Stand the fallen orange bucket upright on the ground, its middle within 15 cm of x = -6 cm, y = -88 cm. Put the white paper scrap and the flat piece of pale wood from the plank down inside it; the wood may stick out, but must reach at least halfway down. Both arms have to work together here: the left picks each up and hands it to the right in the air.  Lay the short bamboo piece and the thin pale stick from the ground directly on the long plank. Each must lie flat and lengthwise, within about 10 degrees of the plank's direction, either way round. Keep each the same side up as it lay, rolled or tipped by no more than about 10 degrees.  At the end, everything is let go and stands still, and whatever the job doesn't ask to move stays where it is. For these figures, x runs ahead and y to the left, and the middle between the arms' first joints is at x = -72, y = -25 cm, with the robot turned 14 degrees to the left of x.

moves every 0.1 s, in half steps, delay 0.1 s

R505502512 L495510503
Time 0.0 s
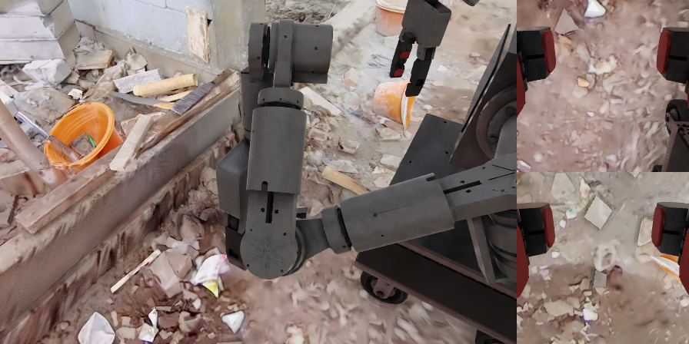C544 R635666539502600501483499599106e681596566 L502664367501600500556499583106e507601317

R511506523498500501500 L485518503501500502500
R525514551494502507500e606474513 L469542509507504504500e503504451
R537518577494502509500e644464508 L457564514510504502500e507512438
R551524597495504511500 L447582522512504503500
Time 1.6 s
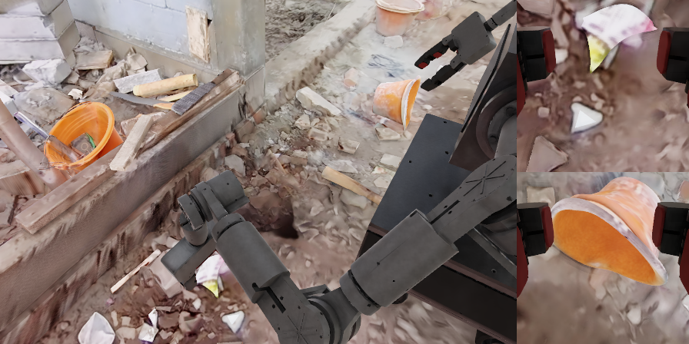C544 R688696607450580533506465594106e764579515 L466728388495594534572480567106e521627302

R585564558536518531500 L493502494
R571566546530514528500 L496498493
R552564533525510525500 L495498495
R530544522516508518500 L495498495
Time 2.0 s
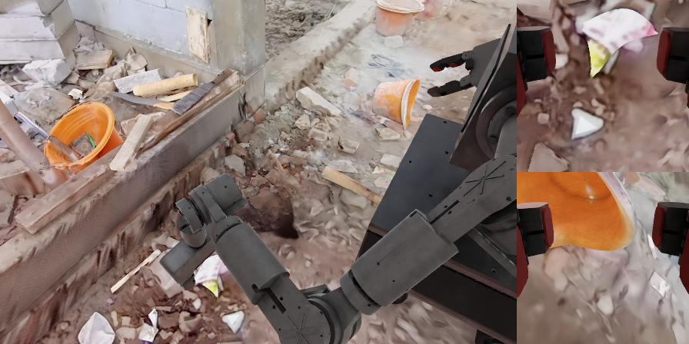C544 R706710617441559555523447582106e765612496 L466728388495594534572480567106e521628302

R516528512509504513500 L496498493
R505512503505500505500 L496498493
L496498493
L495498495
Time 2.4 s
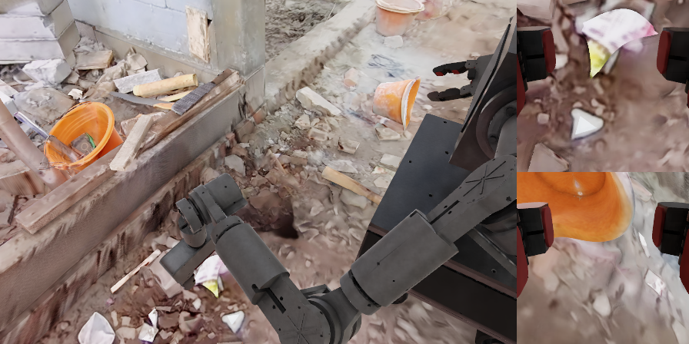C544 R708713619439553559528445579106e760624495 L466728388495594534572480566106e521628302

L495500495
L495498495
L496498493
L496498493
L496498493
L496500493
L495498495
L495498495
L495498495
L496498493
L496498493
L493498494
L495498495
L496498493
L496500493
L495498495
L495498495
L494498492
L496498493
L495498495
L495498495
L496498493
R490506508 L496498493
R480512516500498500500 L496500493
R459524533500494500500 L495500495
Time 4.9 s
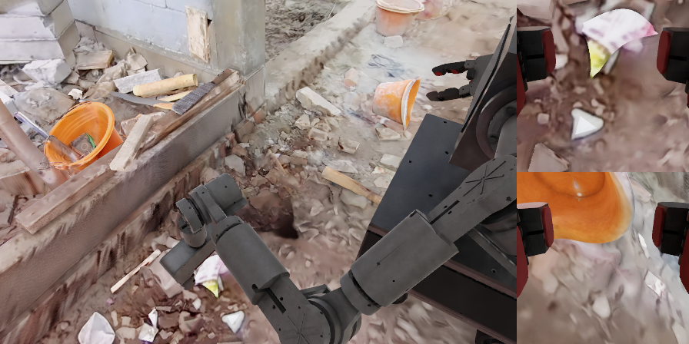C544 R706714620439553558528445579106e758626498 L466728388495594534572480566106e521628302

R441534548500494500500 L495498495
R441538548 L495498495
R443538548 L496498493
R448540545 L496498493
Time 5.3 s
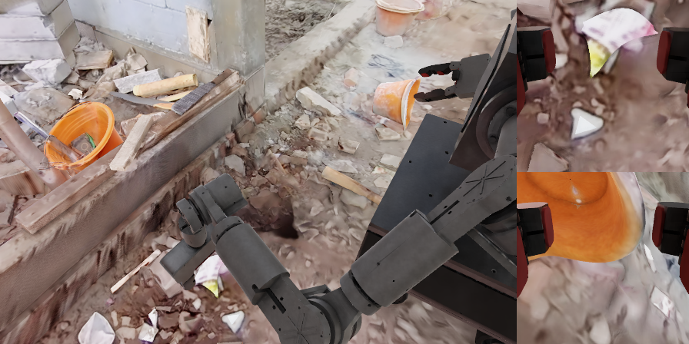C544 R694723630437553557526446580106e751633508 L466729388495594534572480566106e521628302

R450536546 L495498495
R461526534 L495498495
R472516522 L496498493
R487508511 L496498493
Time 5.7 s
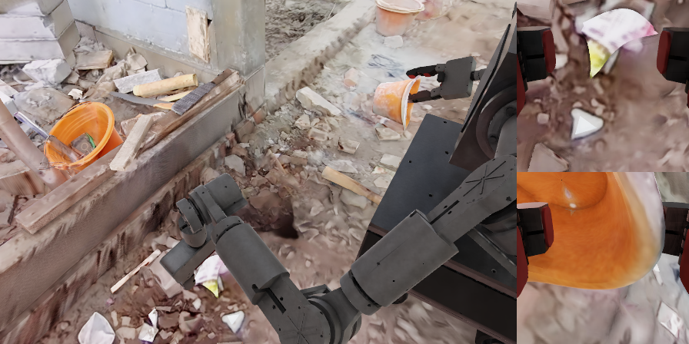C544 R686729637437553557526445580106e744638515 L466728388495594534572480566106e521628302

R497502503 L495498495
L495498495
L495498495
L497500495
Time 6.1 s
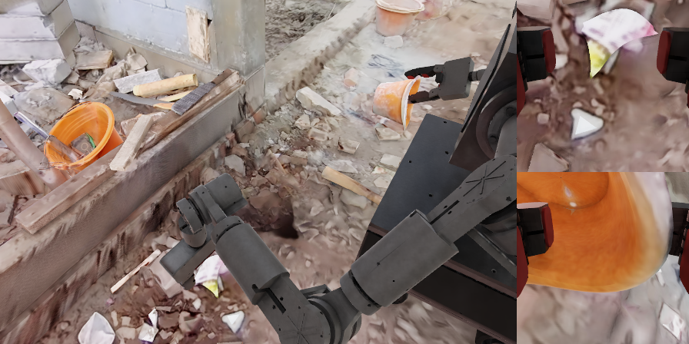C544 R686729637437553557526445580106e743639516 L466728388495594534572480566106e521628302

L497500495
hold
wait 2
R500500500500500500491
R500500500500500498491
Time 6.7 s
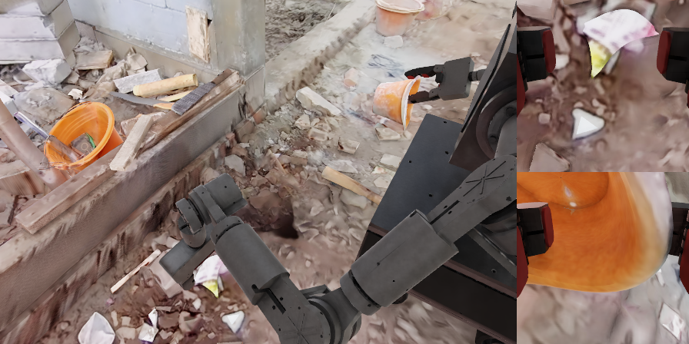C544 R686729637437553557526445580093e743639516 L466728388494594534572480567106e521628302

R500500500500500500481
R500500500500500500481
R500500500500500500481
R500500500500500500481
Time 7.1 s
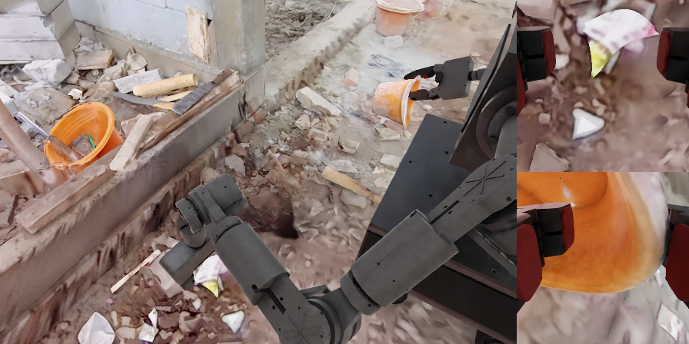C544 R686728638437553557526445579040e743639516 L466728387494594534572480567106e521628302

R500500500500500500481
R500502498500500500481
R498500500502498499496
R500500500500500500484
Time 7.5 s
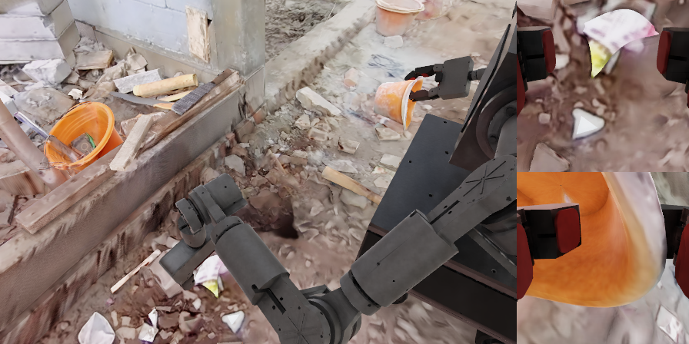C544 R685728638437552557526445579014e743639516 L466728387495594534572480567106e521628302

R500502500500498498496
hold
hold
hold
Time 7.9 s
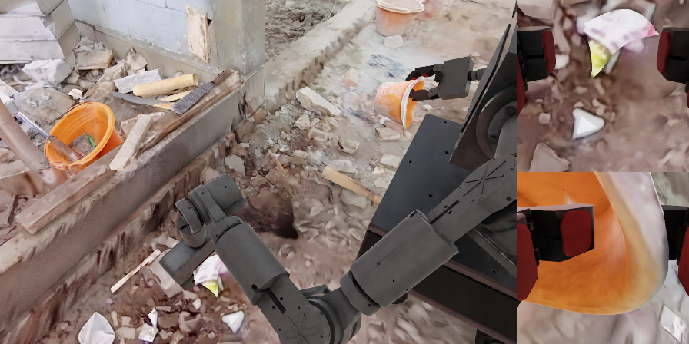C544 R685729638437553557527446580003e742639516 L466728387494594534572480567106e521628302

hold
hold
hold
R503486497
R505474495
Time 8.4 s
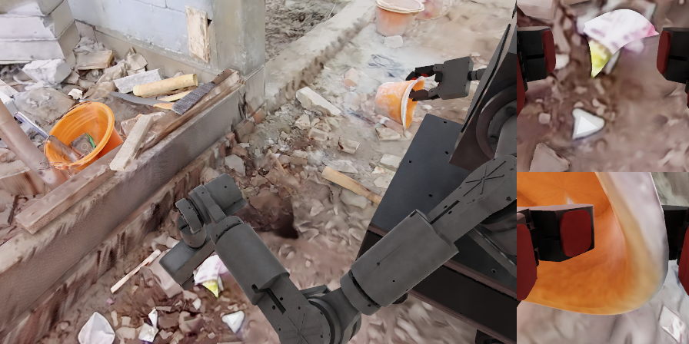C544 R685728637437553556525445580003e743638516 L466728387494594534572480567106e521628302

R503450488501496496498
R500426484504494493498
R468442478513478472498
R440464477521462454498
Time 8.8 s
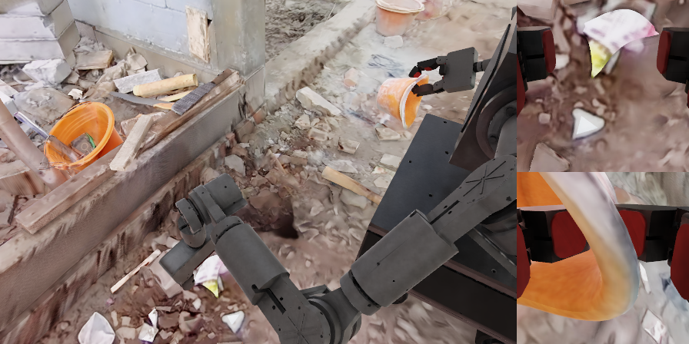C544 R683717634438557554511439578002e752628513 L466728387494594534572480567106e521628302

R427472478523456448498
R429476481521458447498
R428480483521456447498
R430484483520454449498
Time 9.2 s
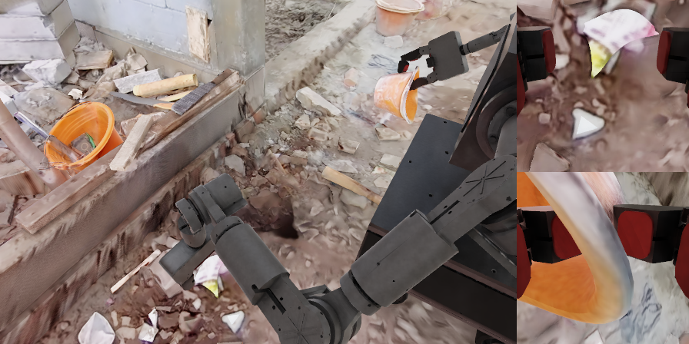C544 R666710630447571545460432561002e756609525 L466728387494594534572480567106e521628302

R432492484520454449499
R433498486520454449499
R458504486516462459499
R467498500511474470499
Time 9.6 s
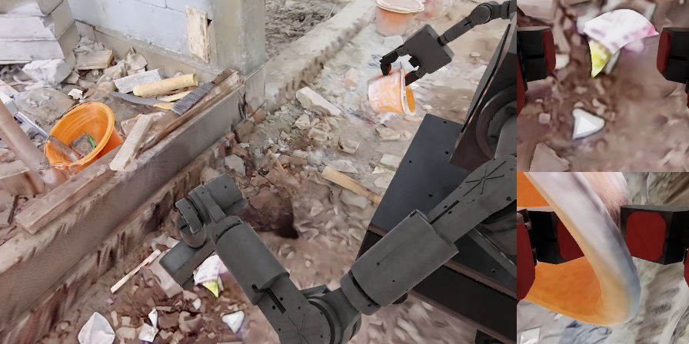C544 R654710626461582541422447532002e746586547 L466728387494594534572480567106e521628302

R445514489513468464499e474794463
R434522482518458453499e467898439
R446522501527452439499e426932439
R449528516534444426499e379944438
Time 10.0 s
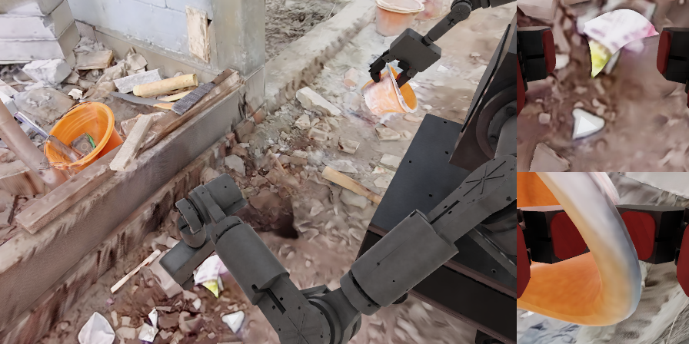C544 R640714617468587536408461511002e728580559 L466728387494594534572480567106e521628302

R438532518538438419499e340950431
R429542512538436419499e317944413
R428552499536440420499e306922390
R463574493527460439499e350878371
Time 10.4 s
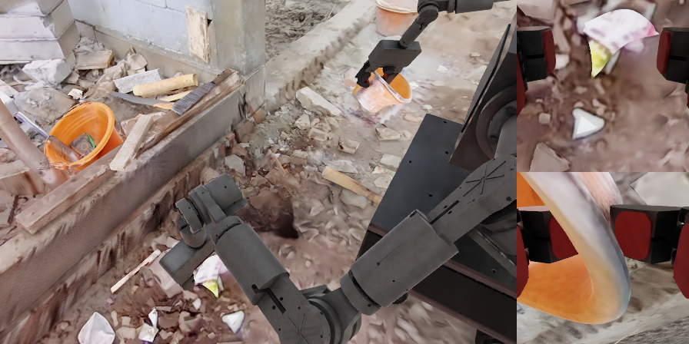C544 R624717619484588546405498470002e709603560 L466728387494594534572480567106e521628302

R509594488515484456499e398814360
R568602490503506470499e446730374
R597600490497516479499e483640409
R550550489498510493498e500544473
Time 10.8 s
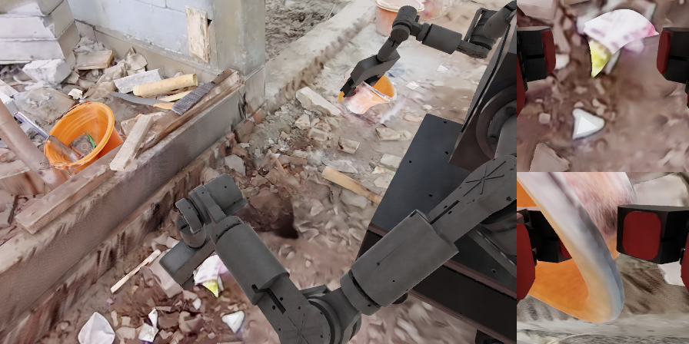C544 R625732617497587550410519462001e694637548 L466728387494594534572480567106e521628302

R507508496e503510505
Re500508508
Re501508506
Re500508508
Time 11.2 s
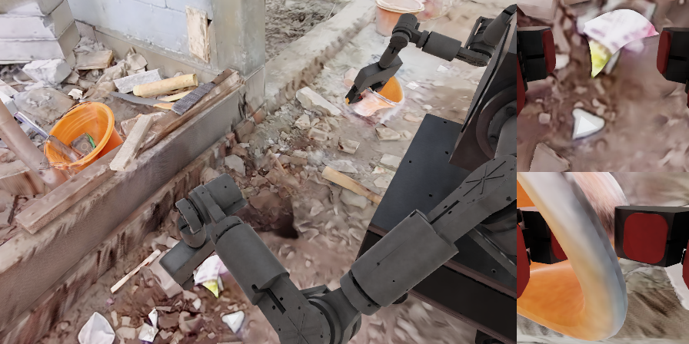C544 R626733617498587550409519463001e695641545 L466728387494594534572480567106e521628302

Re500508508
Re500508508
R500502498500502500500
R503504497499502498500
R502504499499502496500
R500502498499502496500
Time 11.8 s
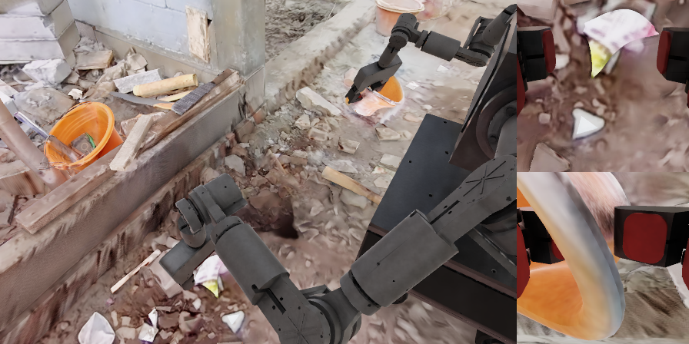C544 R626733618499587550409520464001e693641545 L466728387494594534572480567106e521628302

R501504496
R502504499499502498500
R503504497497502495500
R500500500500500500500
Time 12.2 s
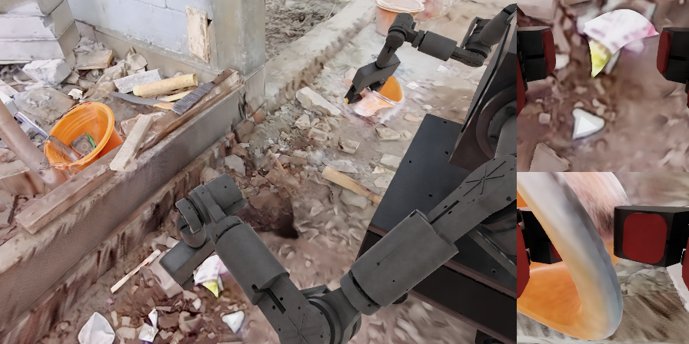C544 R626733617502587549409522464001e690641545 L466728387494594534572480567106e521628302

R500500500500500500500
hold
hold
hold
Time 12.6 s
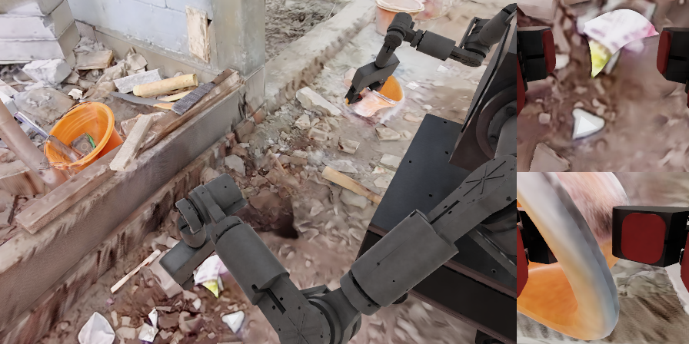C544 R626733617502587549410522464001e689641545 L466728387494594534572480567106e521628302

hold
R498502500
R498502501499500496500
R496502501
R496502501499500496500
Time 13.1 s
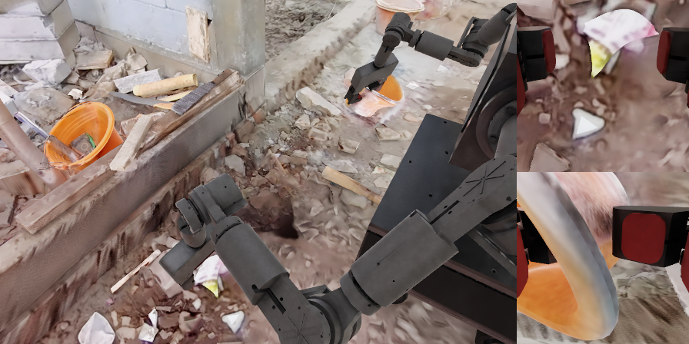C544 R625733617504587549410524464001e687641545 L466728387494594534572480567106e521628302

R496502501
R496502501499500496500
R496502501
R496502501499502498500
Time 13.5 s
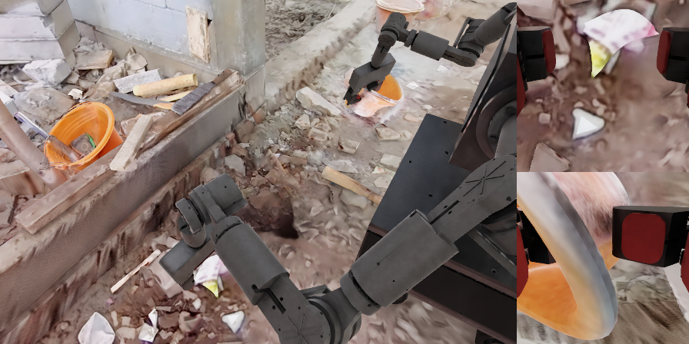C544 R625734618506588548411526463001e683640544 L466728387494594534572480567106e521628302

R496504501499502496500
R496504499
R496502499499500496500
R496502501
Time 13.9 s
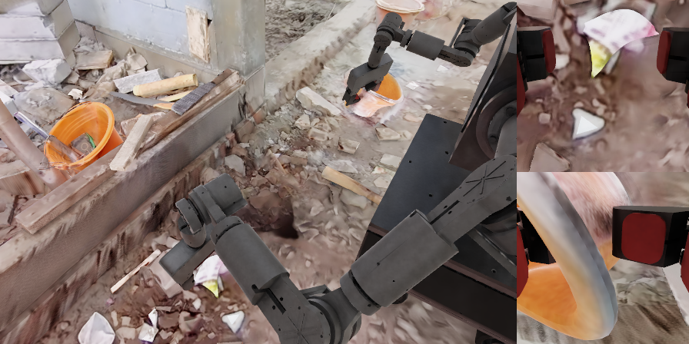C544 R624735617509588547412529463001e679640544 L466728387494594534572480567106e521628302

R496502501499500498500e488490505
R496502501e488488507
R498504501501500496500
R498504500
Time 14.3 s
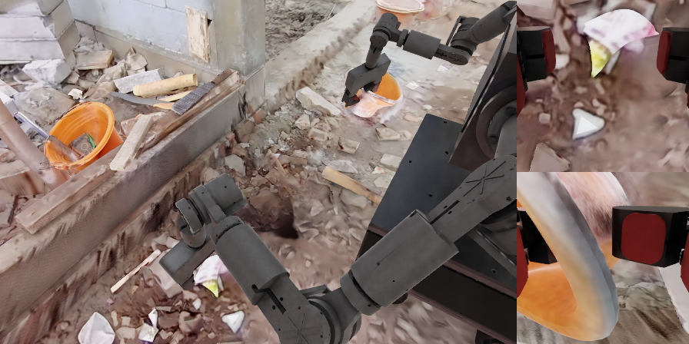C544 R624736618512588547412531464001e676639544 L466728387494594534572480567106e521628302

R496502501499500496500
R496502501
R494502501499500498500
R496504501
